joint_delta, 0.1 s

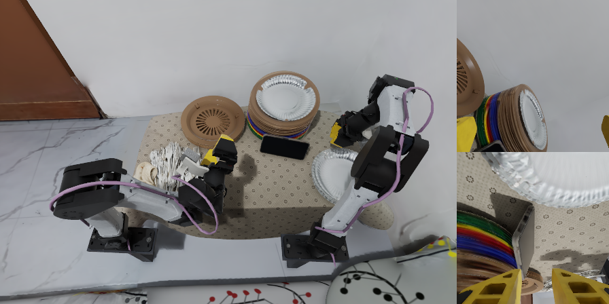R joints -22 107 98 -88 -22 76, 319 -370 487, 3 40 -92, -99 15 3, 23. L joints -81 95 40 76 -79 -46, 214 11 574, 100 -2 6, -7 -39 92, 94. Camera -172 -28 1167, 53 1 -85, 4 -100 1

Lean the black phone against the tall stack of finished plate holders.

done
